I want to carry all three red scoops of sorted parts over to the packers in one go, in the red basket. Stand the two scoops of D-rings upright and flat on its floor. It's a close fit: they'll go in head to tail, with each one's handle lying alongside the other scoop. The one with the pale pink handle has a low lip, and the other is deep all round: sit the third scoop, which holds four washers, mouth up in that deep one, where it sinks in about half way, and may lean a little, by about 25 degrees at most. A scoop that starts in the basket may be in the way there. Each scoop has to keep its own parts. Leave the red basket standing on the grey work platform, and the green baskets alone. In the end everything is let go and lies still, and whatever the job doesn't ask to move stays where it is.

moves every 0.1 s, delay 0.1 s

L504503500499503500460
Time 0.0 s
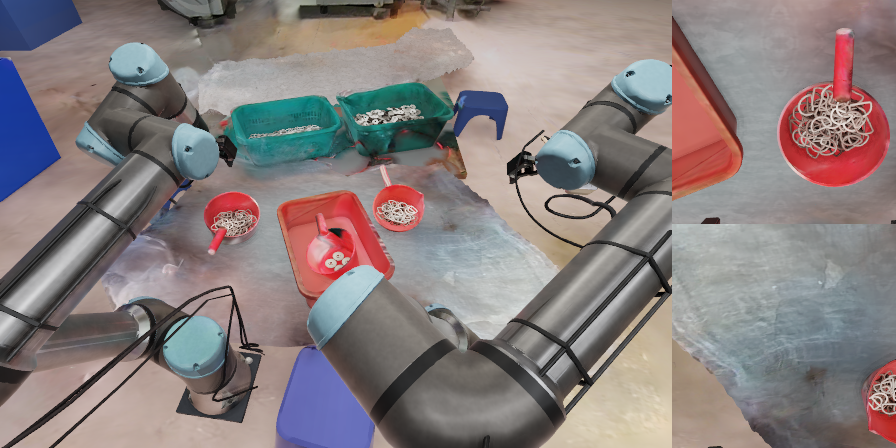C545 R609615398506588547401500513088 L425619423505590544401498514087

L508506500499507501460
L527520501496523503460
L544533501494537505490
L564547502493553508461
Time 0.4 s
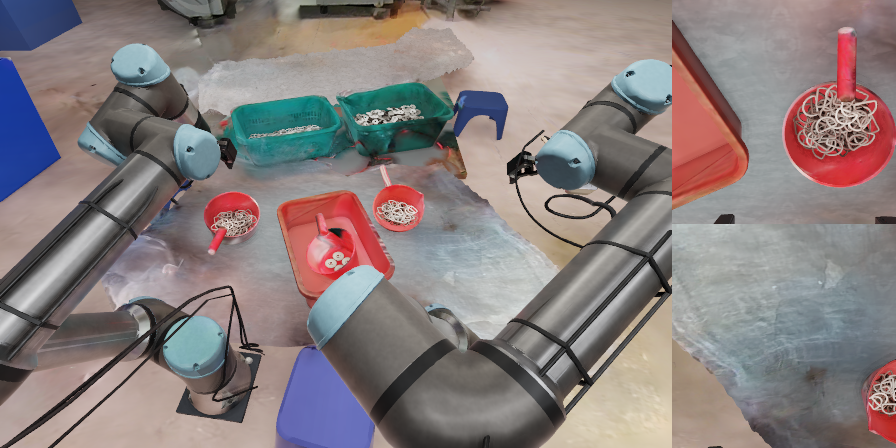C545 R609615398506588547401500513088 L427621423507590543402498521067

L577557502492564510475
L586564502493571512488
L590567501494575513489
L592569501496577514500
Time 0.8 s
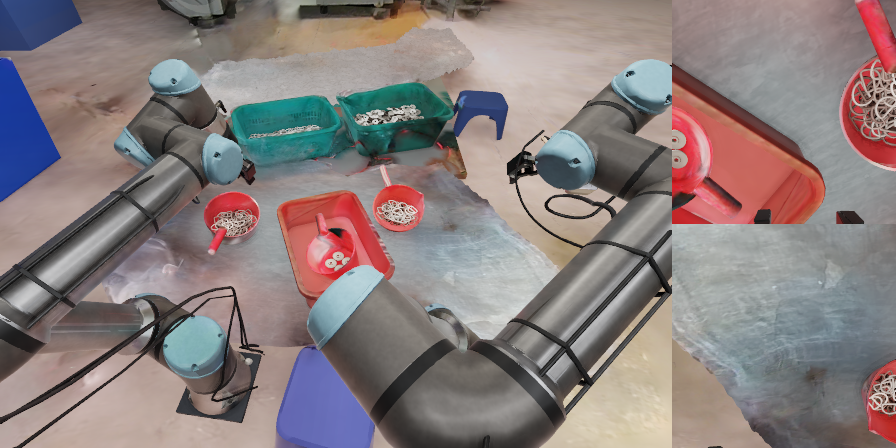C545 R609615398506588547401500513088 L444633424518594530424493565036

L593570500498578515500
L593570501500579515500
L593571501503579515500
L593571501505579515500
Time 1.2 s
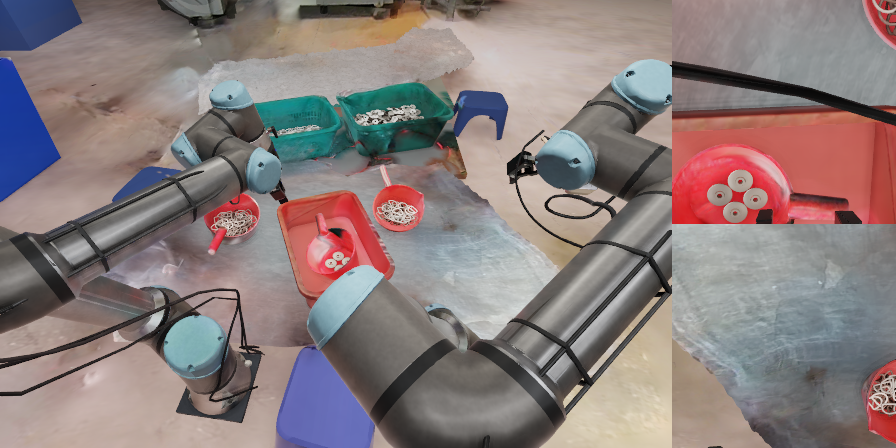C545 R609615398506588547401500513088 L466650424521597515480489597036

L593571501508579514500
L591570501510578512500
L589568502511576510500
L576559501510566508500
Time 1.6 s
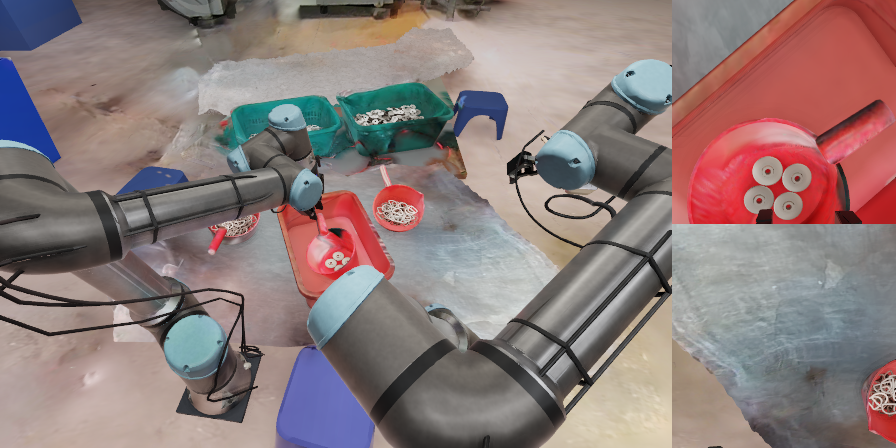C545 R609615398506588547401500513088 L489666425517598508546485588036

L564550501509555505500
L545535500507539503500
L529523500505525502500
L516514500503514501500
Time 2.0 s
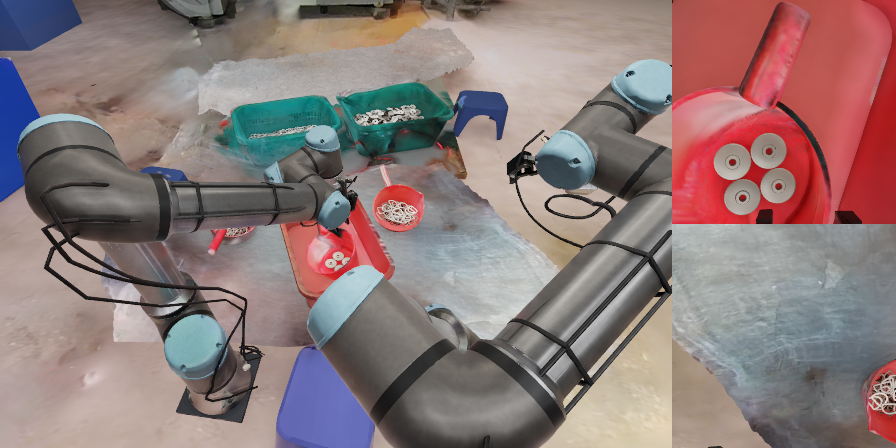C545 R609615398506588547401500513088 L505678426516598508582482555036

L508508500501507501500
L504504500500504501500
L502502500
hold
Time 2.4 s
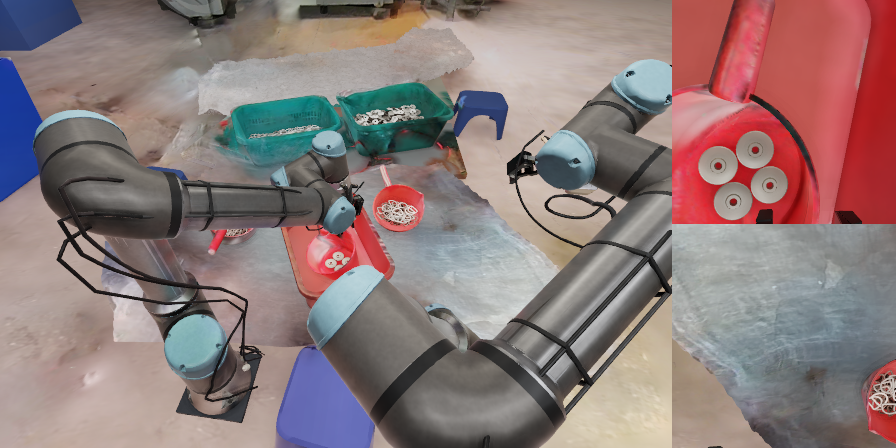C545 R609615398506588547401500513088 L508681426516598508586482547036

hold
hold
hold
hold
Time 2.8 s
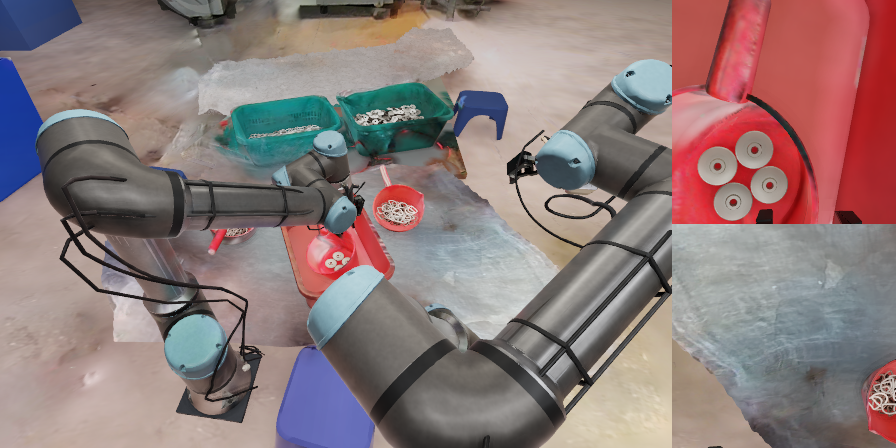C545 R609615398506588547401500513088 L508681426515598508587483546036

hold
L501504500
L502507501
L505520503501499499500
L507532504
L508541504
L508546504
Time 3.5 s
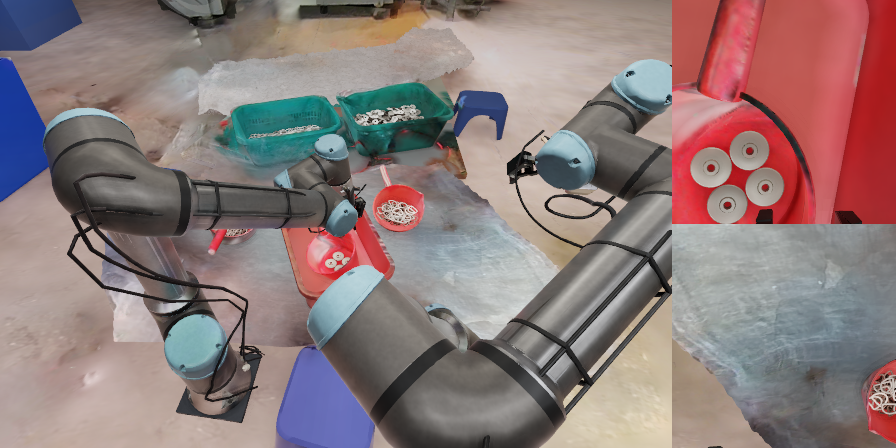C545 R609615398506588547401500513088 L509685426516598508587482547036

L506541503
L504534503
L502523502500500500464
L501515501500500500464
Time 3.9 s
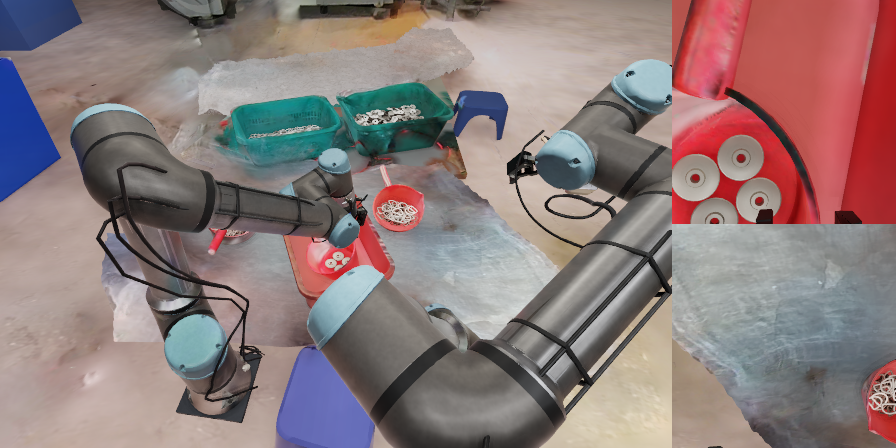C545 R609615398506588547401500513088 L511694427516598509586481547036

L500509500500500500464
L499505500
L499503500500500500476
L499502500500500500490
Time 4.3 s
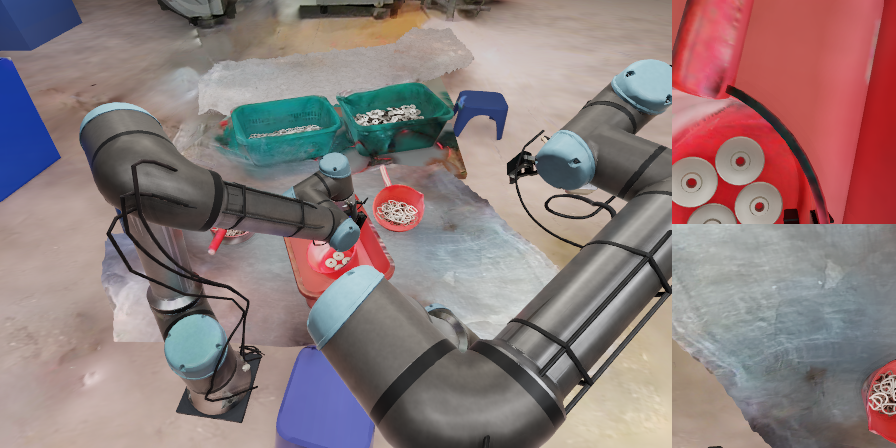C545 R609615398506588547401500513088 L512697427516598509586481547009

L499501500500500500492
L499501500500500501492
L499501500500500501492
R498503504499502500460 L499498500
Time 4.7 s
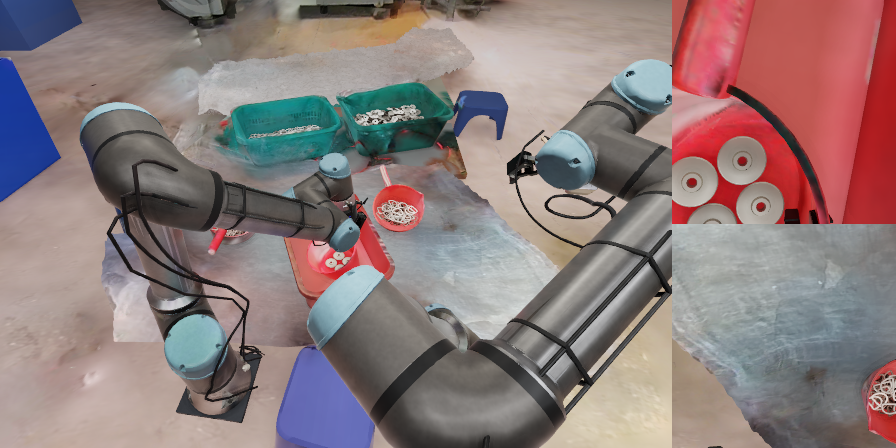C545 R609615398506588547401500513088 L512697427517598509586481547008

R496506508499505500460 L499495500
R489519525496516501460 L499479500
R482532541494526502490 L499464500
R474545559492537503462 L500442500
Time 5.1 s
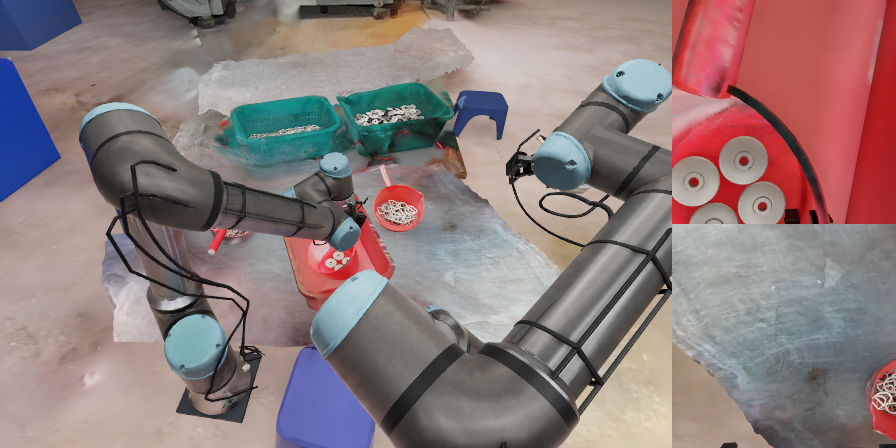C545 R608617400508589545402500518067 L511696427516598508587482547008

R467555572491544504477 L499426500
R463561580490549505489 L489419499500494499492
R459564585490552506489 L479417498500489499492
R457565589491554507500 L454433495500475499492
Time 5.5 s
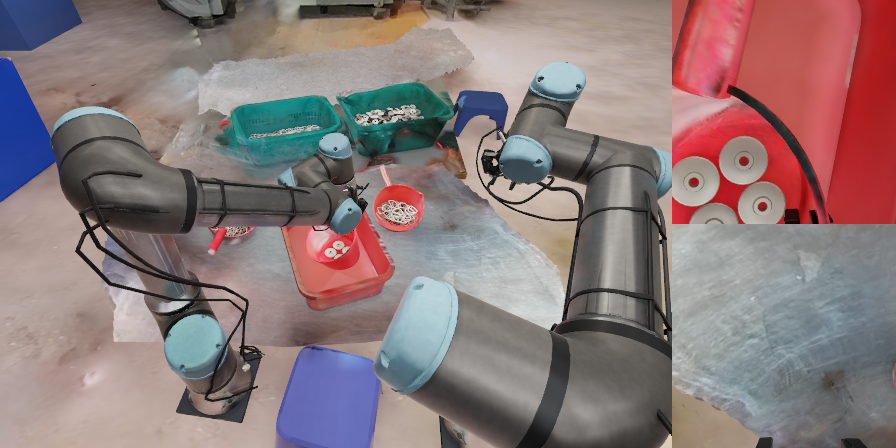C545 R602629415517593533413499549038 L511681427516598509586482548008

R456567590492555508500 L433449492501464500492
R456568590493555509500 L409467487501452500492
R456568589494555510500 L392482483500443500492
R456568588495555511500 L380491479500438500492
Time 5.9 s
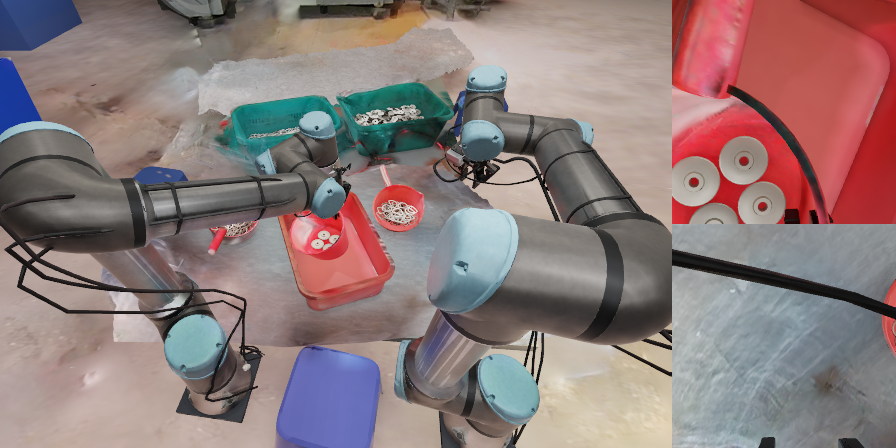C545 R592645437522596517444499583037 L497667426513598513570482569008

R457568588496555512500 L374496476500435500492
R457568588497555513500 L371498472500434500492
R457568588499555513500 L369500469500433500492
R457568588500554513500 L380500469501439500492
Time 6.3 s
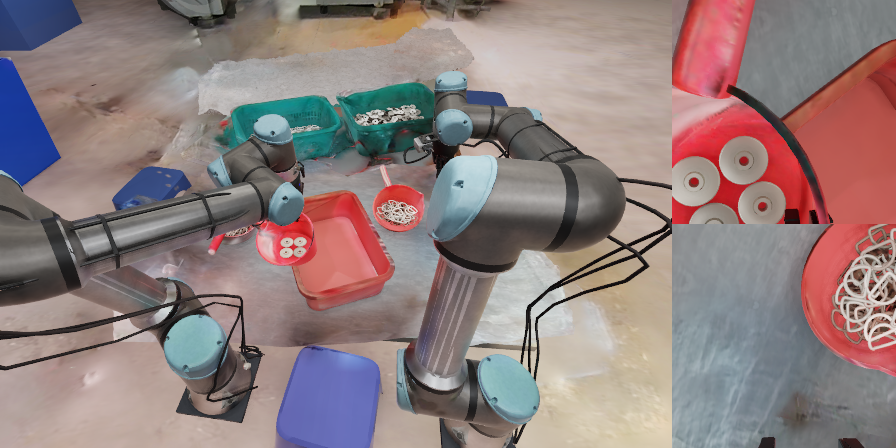C545 R582661458517599504487498599037 L467665420505598517525482595008

R457568588502554513500 L390500469501444500492
R460562581503549512500 L417500475501458500492
R464557574503545510500 L440500481500469500492
R473543556503534508500 L463500487500481500492
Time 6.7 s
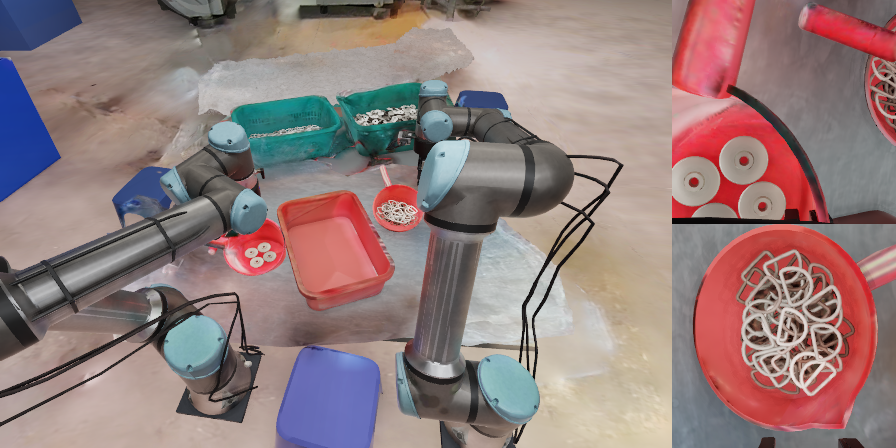C545 R572676479507600500531498595037 L441665413497598518480482596008

R480531540502525505500 L479500493500489501492
R488519525502515503500 L488500496500494501492
R493511514501508502500 L494500498
R496505508501504501500 L496500499
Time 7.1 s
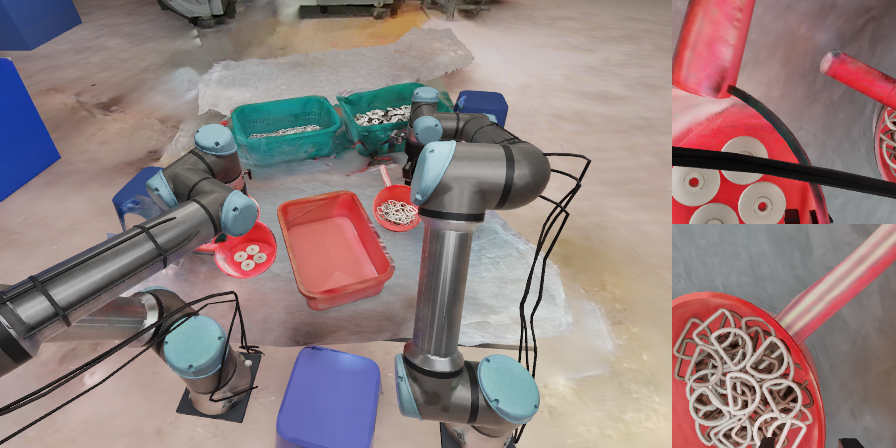C545 R566685490502600501553498585037 L434665411494598517468482593008

R497503504 L498500499
R498501502
R499501502
hold
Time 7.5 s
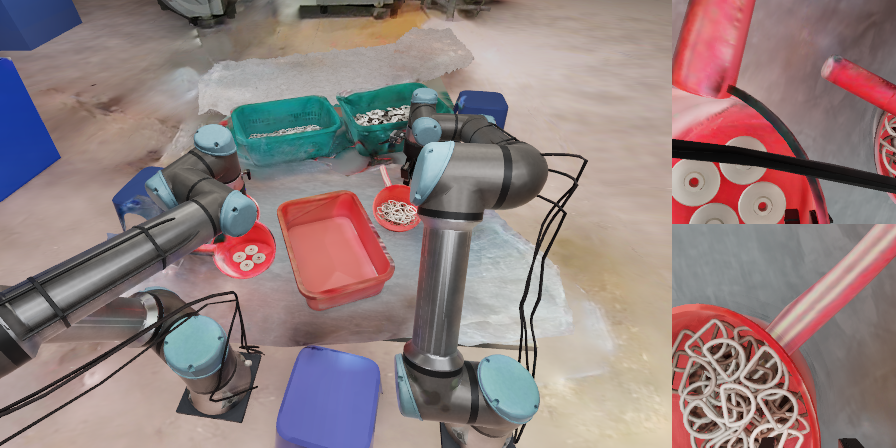C545 R566686491501600501555498584037 L433665411493598517467482593008

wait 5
R500503500 L501502501
R499508500 L501505501
R499522501 L501517501500500499492
R499535501 L501529501
R500544500 L501543501
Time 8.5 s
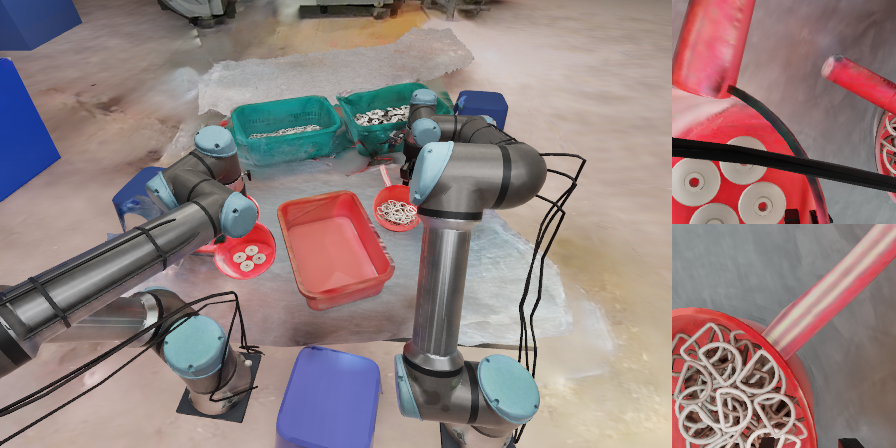C545 R566688492501600502555498584037 L434667411494598517467481593008

R500548500 L500554500
R500541499499499500464 L500560500
R500534499499499500464 L500563500
R500523499499499500464 L500561500
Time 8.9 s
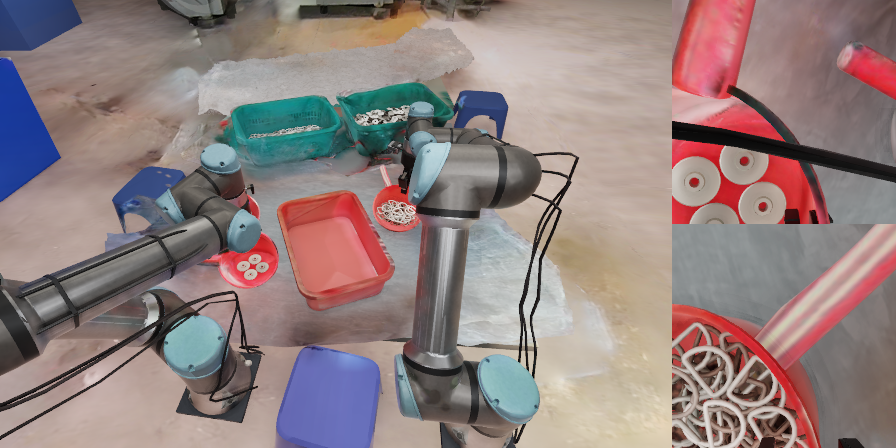C545 R565698492501600502555498584037 L434679411494598517467482593008

R500515499 L499557499
R500508499500500500476 L499547499
R501505499500500500492 L499538499
R501504498500500500492 L499527499
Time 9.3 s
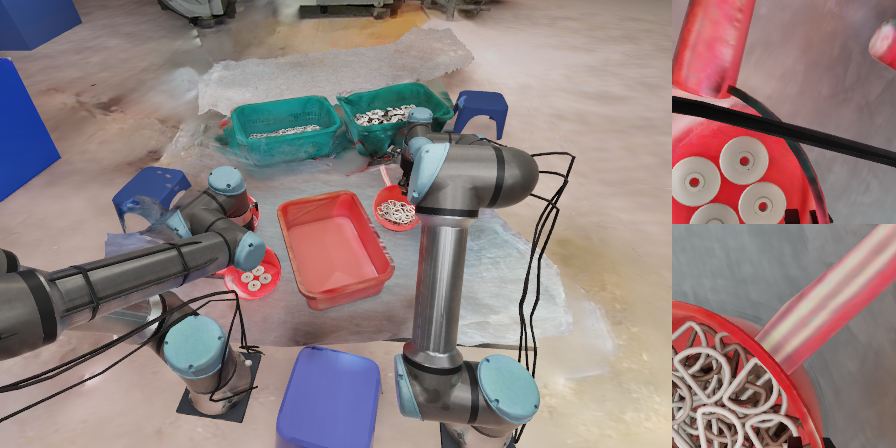C545 R565702492501600502554498584008 L434692411494598517467482593008

R501504498500500500492 L500518500
R500504498 L500510500
R500503498 L500506500
R500503498 L500503500
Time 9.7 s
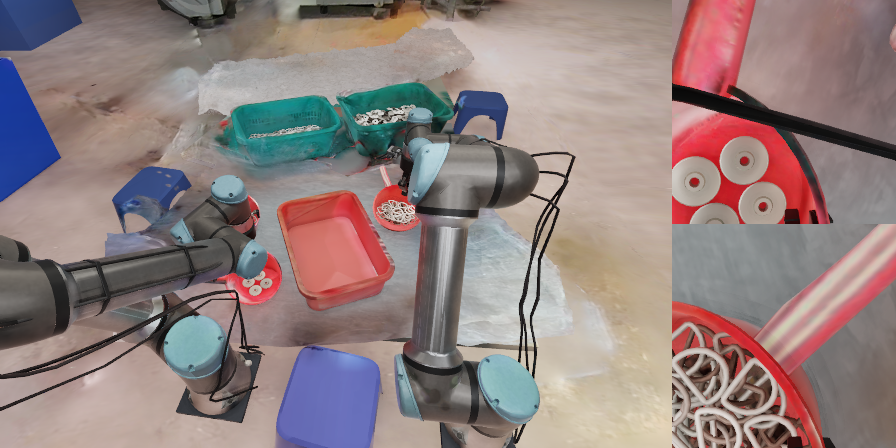C545 R565702492501600502554498584008 L434697411494598517467482593008

R500503497
R500503497
R500503497
R500503497
R500503498
R500500498 L500500500500500500518
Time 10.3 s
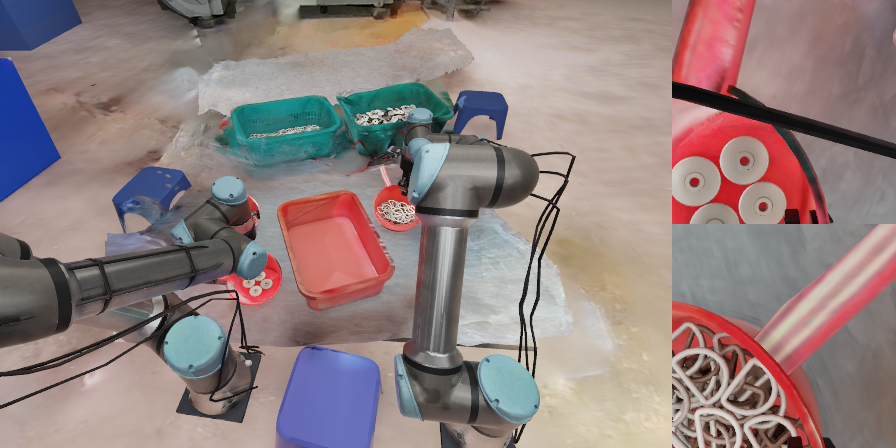C545 R565702492501600502554497584008 L434698411494598517467482593008

R500498498 L500499500500500500518
R501482498 L500499500500500500518
R501468498 L500499500500500500518
R498446496 L500492499500500500509
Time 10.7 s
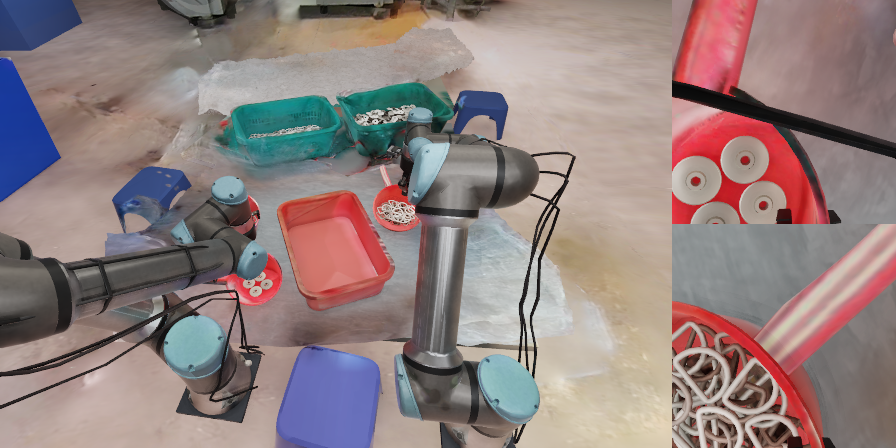C545 R565701492501600501554498584008 L434698411494598517467482593021

R496425496 L501484498
R484416484500497500492 L502464494
R472412473500494500492 L503447491
R454425456500490500492 L501438494500500499510
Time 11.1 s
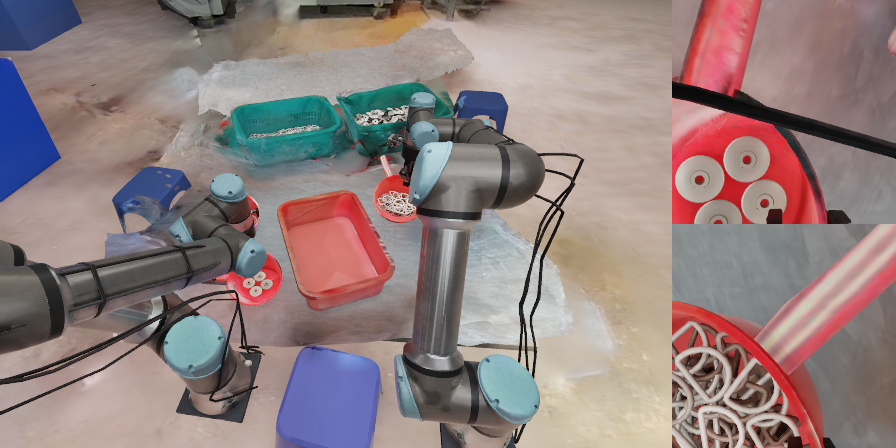C545 R564687490501600501553499585008 L434694410494598517467482593025

R439439442500486500492 L499434498500499499510
R427459431501484500492 L487446520499495499510
R420476423500482500492 L476459540498492499510
R416487419500481500492 L463473563497488499500
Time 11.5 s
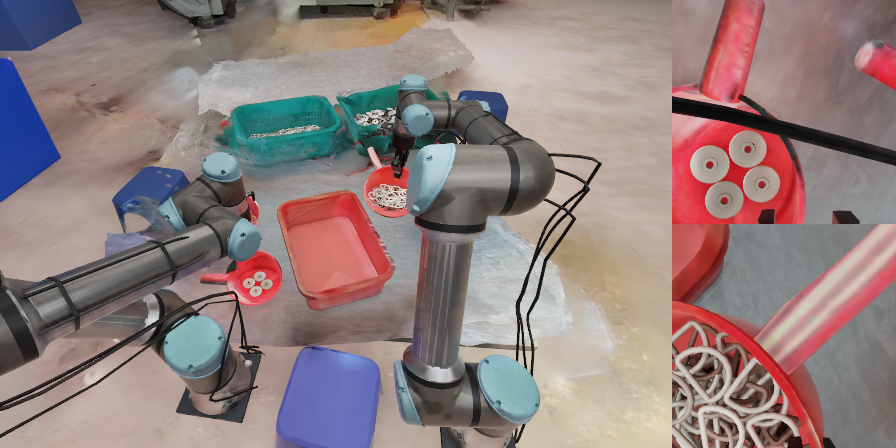C545 R551672478501600501545499590008 L433680411495598517466482592034

R415493417500481500492 L454483580496485499500
R414496416500481500492 L448489591496484498500
R413497415501481500492 L444492598496483498500
R413498415501481500492 L442495601496482498500
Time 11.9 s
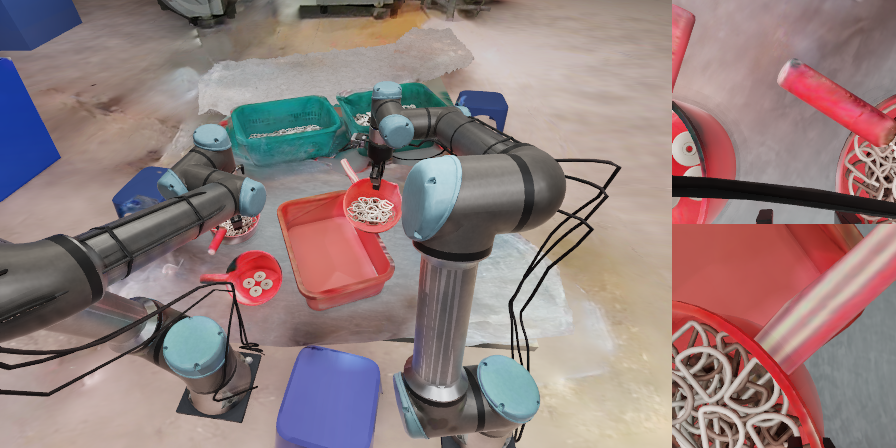C545 R530669459501600501530499595008 L424674428494599513455486588035

R414498414501481500492 L441496602497482498500
R420499420500482500492 L442503600497482498500
R427499426500483500492 L443510597497483497500
R443499442500487500492 L451521582497486498500
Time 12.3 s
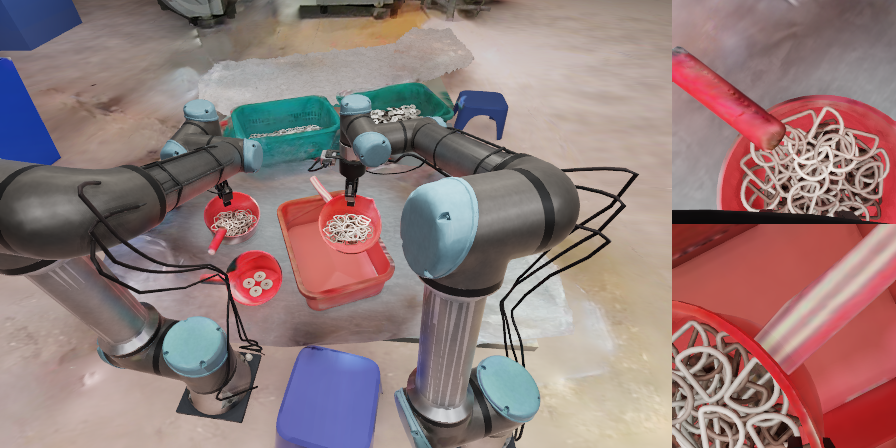C545 R509669439500600501514499599008 L410673452494599509442489581035

R458499456500490500492 L459529568498488498500
R474498472500494500492 L471528547498492499500
R485498483500497500492 L482524530499495499500
R492498491 L490516517
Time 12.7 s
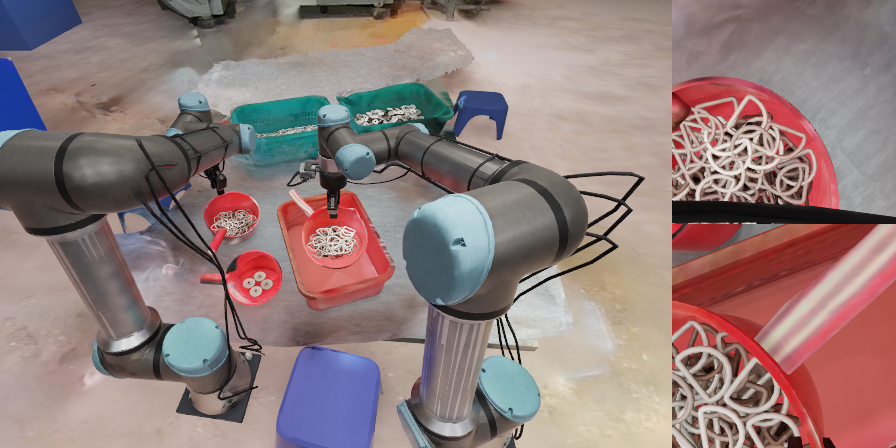C545 R498669427500600501505499600008 L400679469495600506434492574035

R497499495 L495510509
R499499497 L498505505
R500499498 L499503503
L500501502
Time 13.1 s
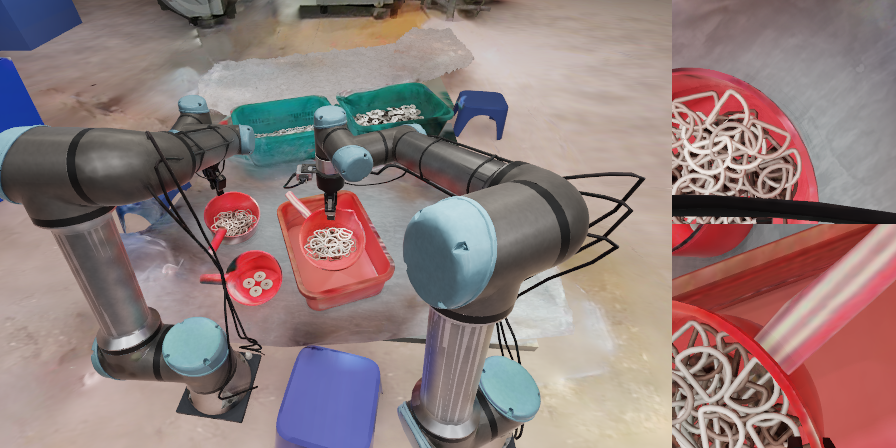C545 R496669426500600501504499600008 L398682472495600506432492573035

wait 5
R500503501 L500503499
R500505502 L500507499
R500517503 L499520500
R500528504 L499533501
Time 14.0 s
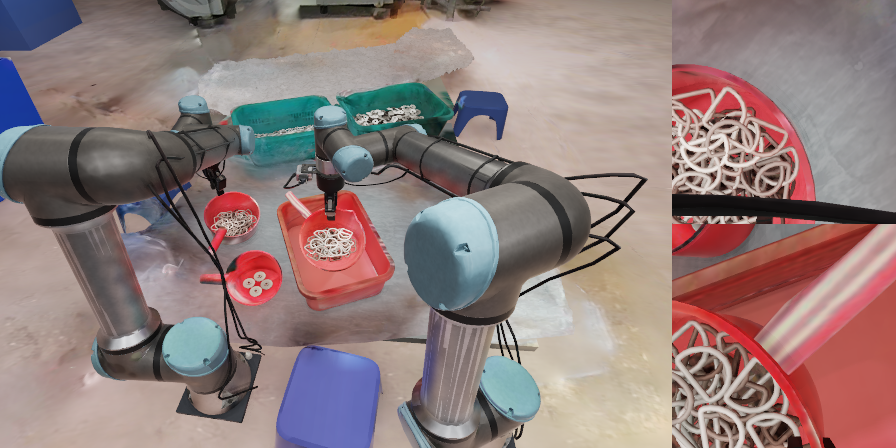C545 R496669426500600501504499600008 L398682472495600506432492573035

R500542503 L498543502
R500553502 L498548502
R500559502 L497542501
R500563501 L498535500
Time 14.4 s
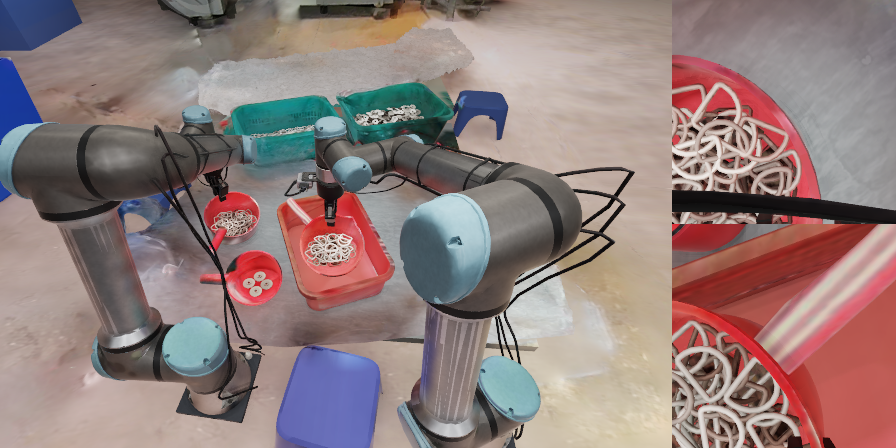C545 R496678426500600501504499600008 L398691473495600506433492573035

R500560501 L498524500500500501464
R500556500 L499516499500500501464
R501546500 L499510499500500501464
R501537500 L499506499
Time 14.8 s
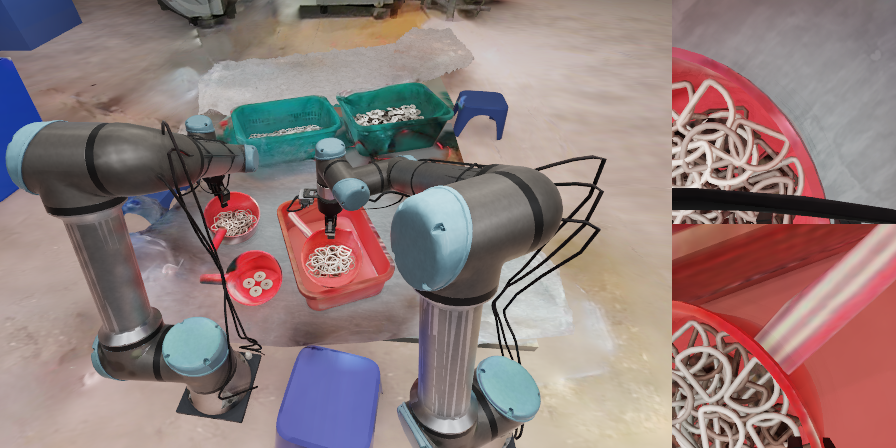C545 R496692426500600501504499600008 L397697473495600506433492573029

R501526500 L499504499500500500477
R500518501 L499503499500500500491
R500511501 L499502499500500500491
R500507501 L499502499500500500491
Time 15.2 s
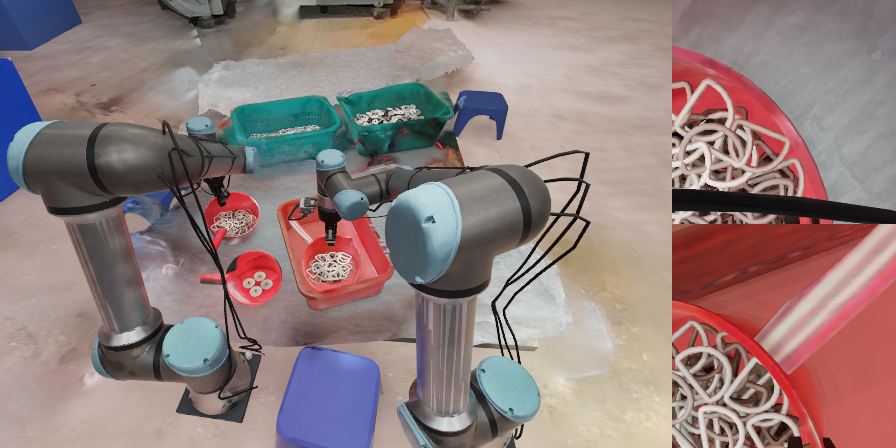C545 R496698426500600501504499600008 L397698473494600507433491573008

R500504501 L499502499
R500503500 L499502499
R500502500 L499502499
L499502499
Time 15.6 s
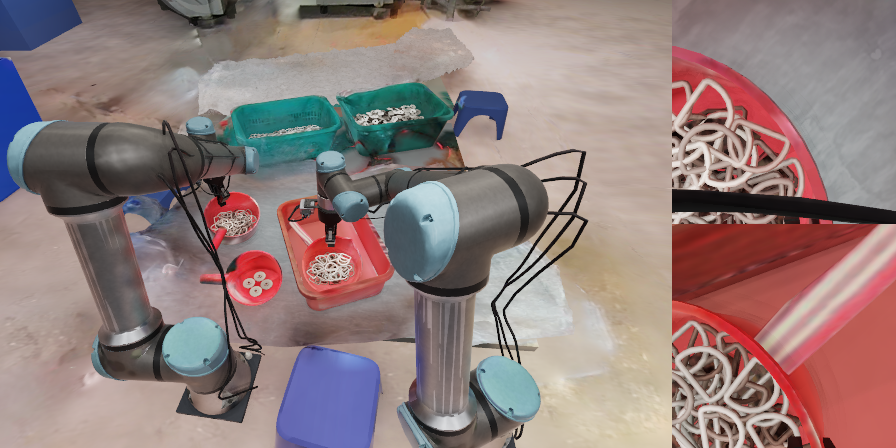C545 R496700426500600501504499600008 L397698473494600507433491574008

L500502499
L500502499
R501500500500500500518 L500499499
R501500500500500500518 L500496499
R501500500500500500518 L499481499
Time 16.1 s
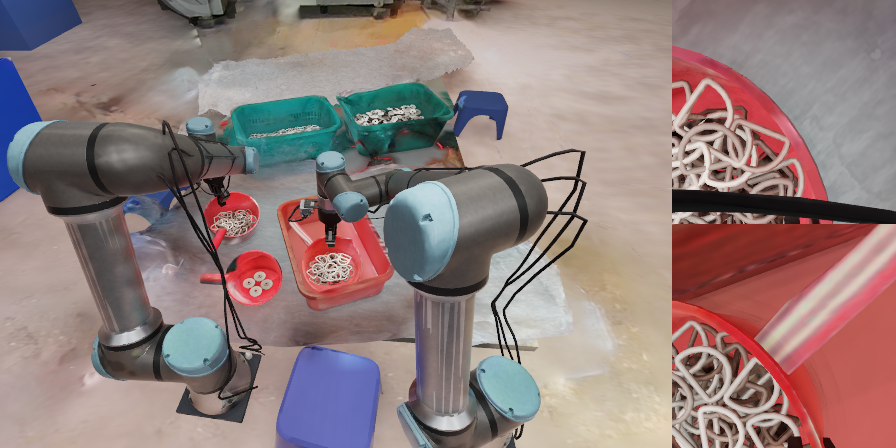C545 R496700426500600501504499600008 L397698473494600507433491574008

R500500500500500500518 L499467499
R500492500500500500510 L502445499500499500492
R500485499 L505427499500498500492
R500465499 L518416495500493500492
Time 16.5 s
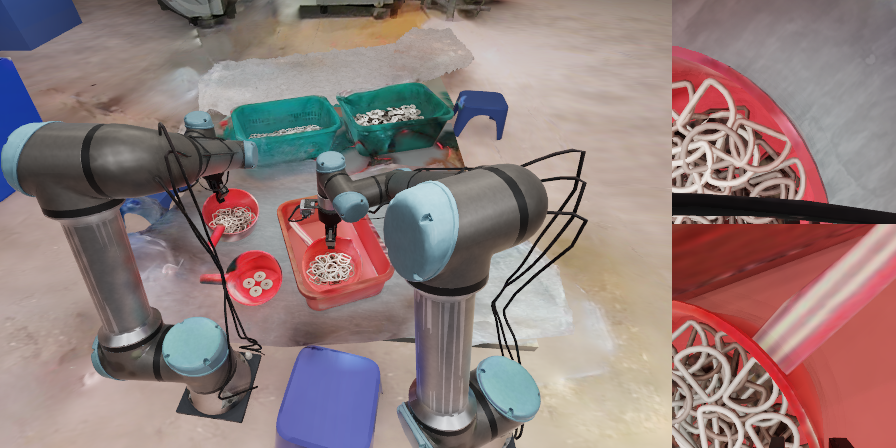C545 R496700426500600501504499600026 L398692473494600506433492573008

R499445500 L532410492500488500492
R504435499501500501540 L553417485500480500492
R508430497501500501540 L571427480501474500492
R529441491501500501540 L586447476501468500492
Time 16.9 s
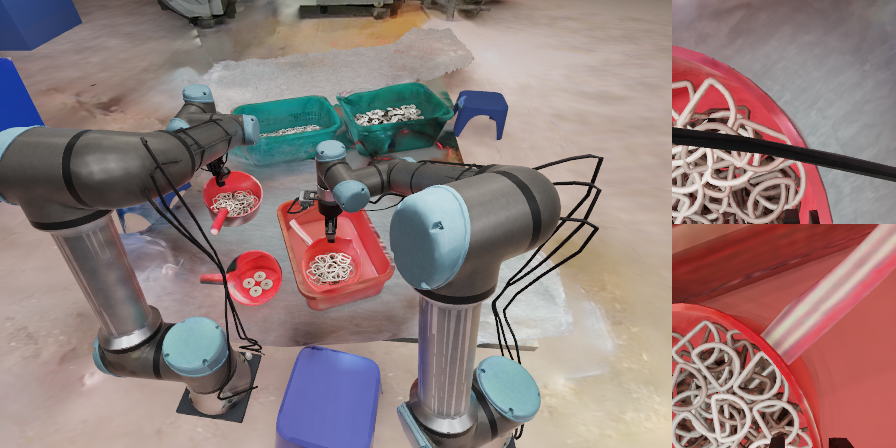C545 R497690426500600501504499600026 L405672471494600505426492567008

R549452486501500500540 L595465473501465500492
R572464480500500500540 L601479471501463500492
R589474475500500500534 L604488469500462500492
R600480472500500500521 L607495467500462500492
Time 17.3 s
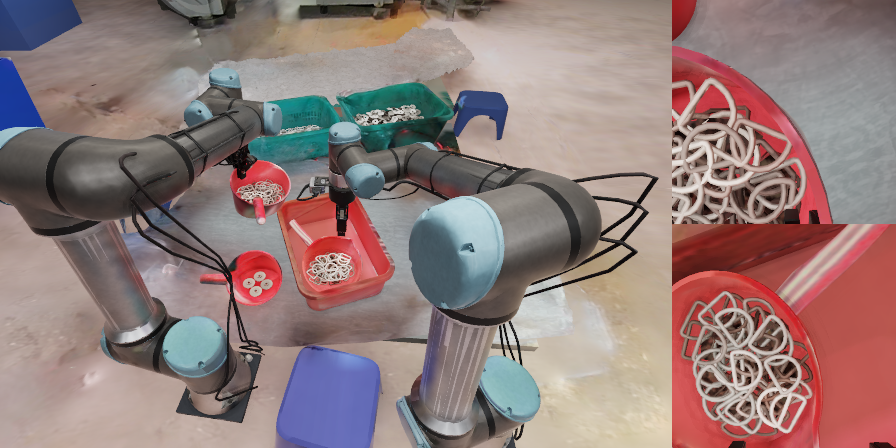C545 R507677424500600502504498600067 L427662466492600504411492544008

R605483470500500500521 L609497466500462500492
R606484469500500500512 L607498467500463500492
R606485469 L605498467500464500492
R591487473 L590498472500470500492
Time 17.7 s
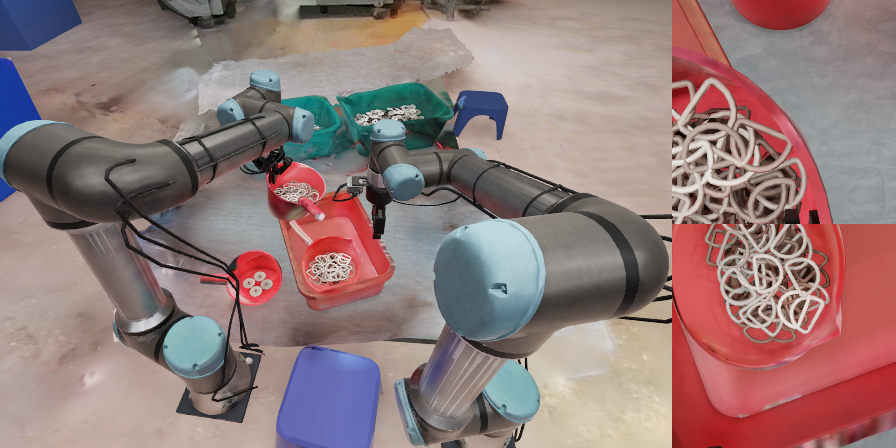C545 R532673417500600502504498600088 L453661458491600501401491514008

R575490477 L576498477501475500492
R551493483 L552499484500483500492
R531495489 L534499490500489500492
R517497493 L519499495500493500492
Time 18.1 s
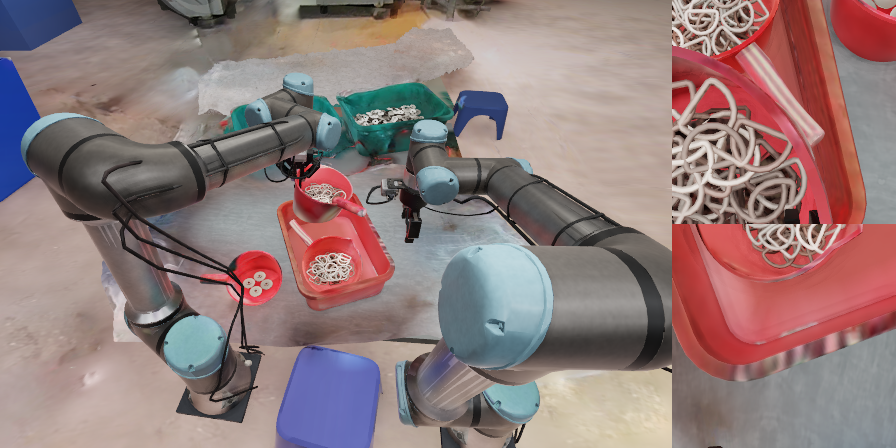C545 R551670412500600502504498600088 L472661452491600499401491492008

R508498496 L510499498500496499492
R504499498 L505499499
R501499499 L503499500
L502499500
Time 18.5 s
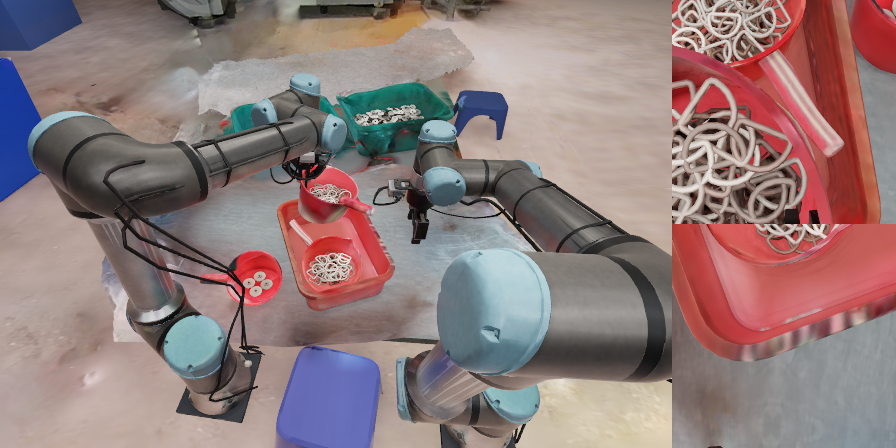C545 R554670411500600502504498600088 L475661451492600499401491488008

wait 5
L499502500
L499504500
L499516500501500500492
L498528500
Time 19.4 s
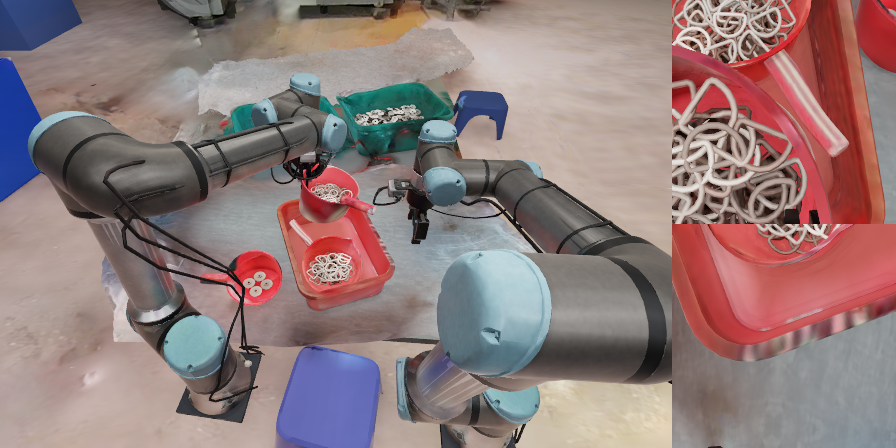C545 R554670410500600502504498600088 L476661451492600499401492487008

L498543500
L498554500
L498561499
L498565499
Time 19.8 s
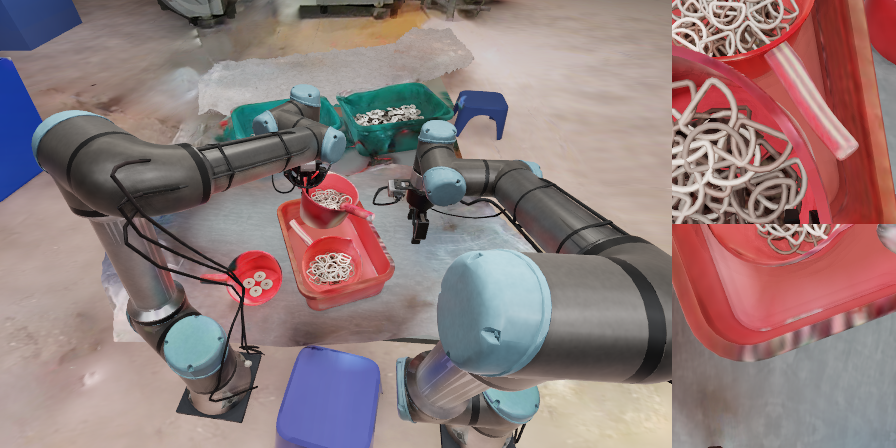C545 R554670411500600502504498600088 L476670452493600500401493487008

L498564499
L498562499
L499554499
L499547499
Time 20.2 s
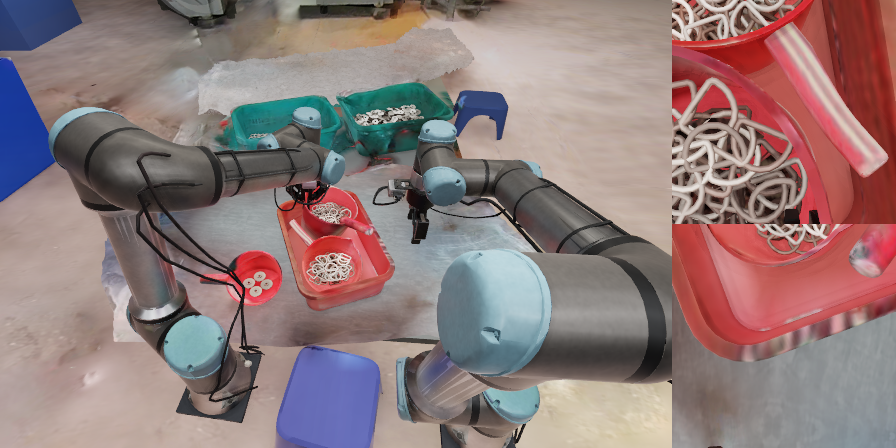C545 R554670411500600502504498600088 L475684452493600500401493487008

L499535499
L498526499
L498517498
L498511498
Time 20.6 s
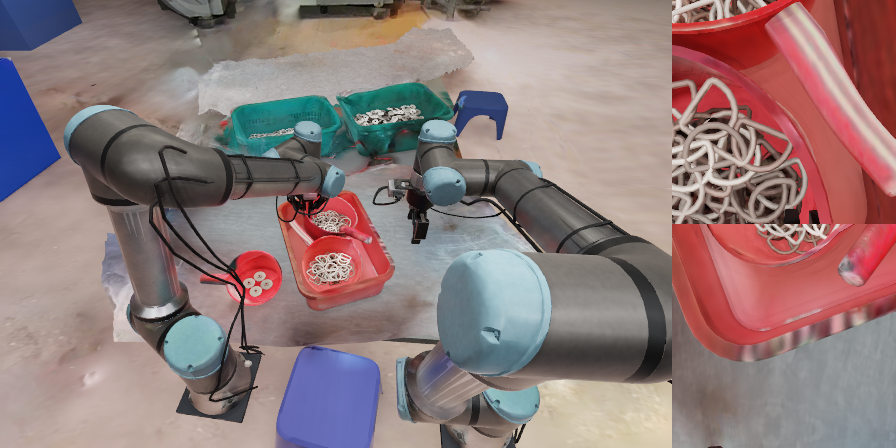C545 R554670411500600502504498600088 L476693452493600500401493487008

L498507498
L499505499
L499503499
L499503499
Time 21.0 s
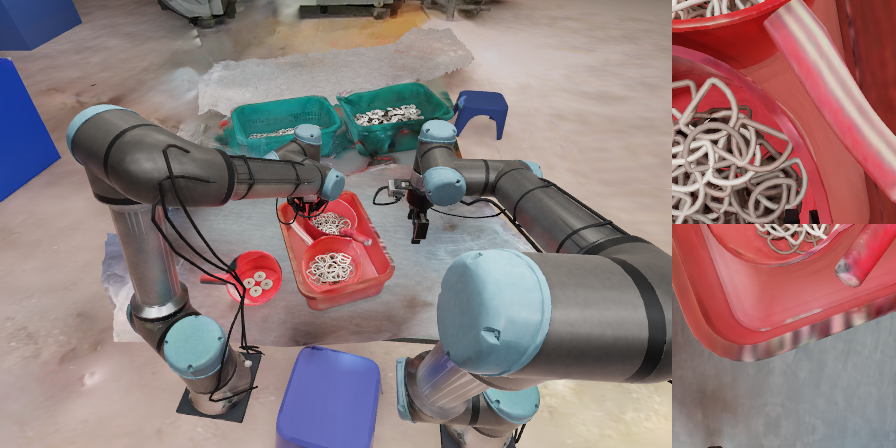C545 R554670411500600502504498600088 L475695452493600500401493487008

hold
hold
hold
hold
L500499500500500499518
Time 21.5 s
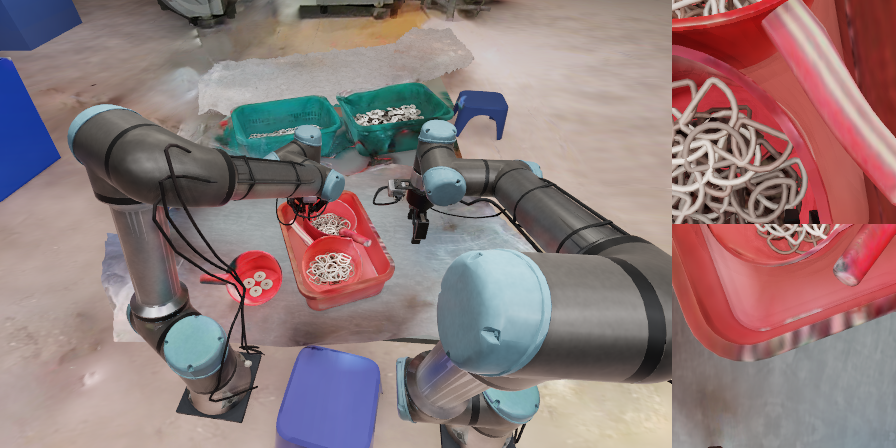C545 R554670411500600502504498600088 L475695451492600500401492487008

L500499500500500499518
L500499500500500499518
L500499500500500500518
L501491500500500500509
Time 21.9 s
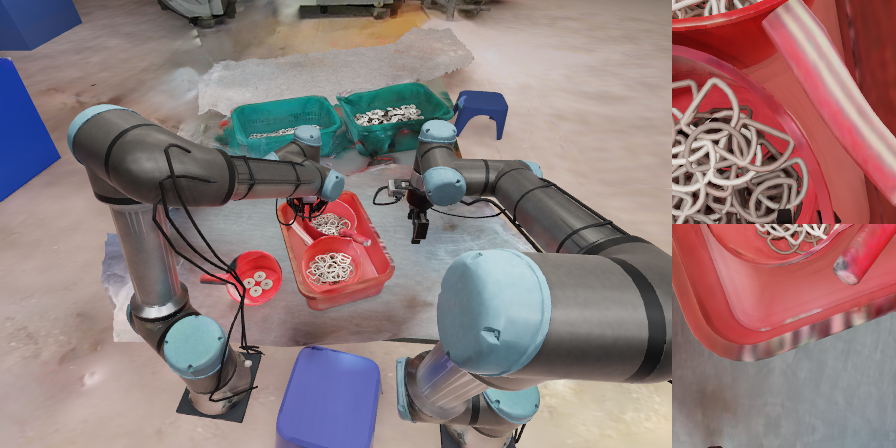C545 R554670411500600502504498600088 L475696451493600500401493487021

L501483500
L503462500501500500509
L505444501501500500509
L502436497501504500510
